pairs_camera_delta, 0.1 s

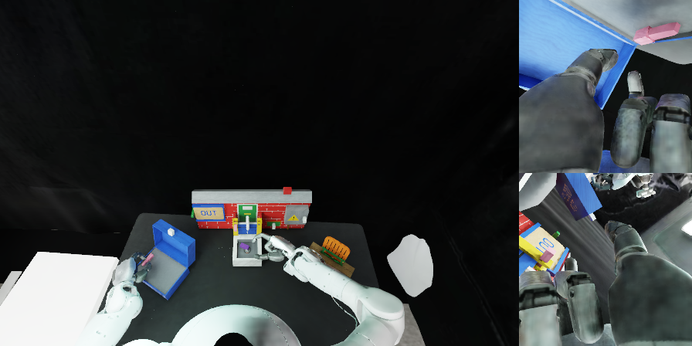R -15 319 1090, -94 28 20, 8 75 -66, 52, tips -58 -60 201, -55 -124 201, -26 -72 102, -8 -80 92, 10 -88 83. L -483 376 1108, 23 4 97, -79 -58 21, 22, tips -43 82 191, -43 112 191, -23 77 100, -6 82 91, 13 89 80. Camera 1183, 3 -68 -73

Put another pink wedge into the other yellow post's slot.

R: position x=+0 y=+0 z=+0 rotation rx=+0.0 ry=+0.0 rz=+0.1 grip=+2 thumb thumb_x=+0 thumb_y=-1 thumb_z=+0 index index_x=+0 index_y=+0 index_z=+0 | L: position x=-20 y=-15 z=+25 rotation rx=-6.5 ry=+0.1 rz=+4.6 grip=-1 ring ring_x=+0 ring_y=+0 ring_z=+0
